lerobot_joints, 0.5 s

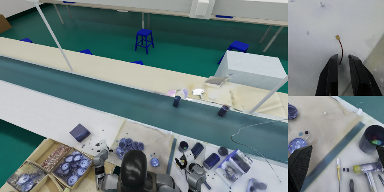R joints 26 -40 -71 -46 32 71 70, 164 -273 176, 73 33 -60, 39 -92 -4, 82. L joints -11 28 25 -20 -49 79 24, 279 279 16, 60 17 -78, 28 -96 0, 13. Camera -103 -54 1101, 65 2 -76, 1 -100 -3
{"right_j1.pos": 25.6, "right_j2.pos": -40.4, "right_j3.pos": -71.2, "right_j4.pos": -46.3, "right_j5.pos": 31.5, "right_j6.pos": 71.0, "right_j7.pos": 69.7, "right_grip.pos": 100, "left_j1.pos": -11.3, "left_j2.pos": 27.8, "left_j3.pos": 24.6, "left_j4.pos": -19.7, "left_j5.pos": -48.5, "left_j6.pos": 79.0, "left_j7.pos": 23.9, "left_grip.pos": 16}

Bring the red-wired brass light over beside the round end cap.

{"right_j1.pos": 25.6, "right_j2.pos": -40.4, "right_j3.pos": -71.2, "right_j4.pos": -46.3, "right_j5.pos": 31.5, "right_j6.pos": 71.0, "right_j7.pos": 69.6, "right_grip.pos": 100, "left_j1.pos": -8.8, "left_j2.pos": 30.7, "left_j3.pos": 20.0, "left_j4.pos": -15.9, "left_j5.pos": -50.5, "left_j6.pos": 71.2, "left_j7.pos": 24.4, "left_grip.pos": 15}
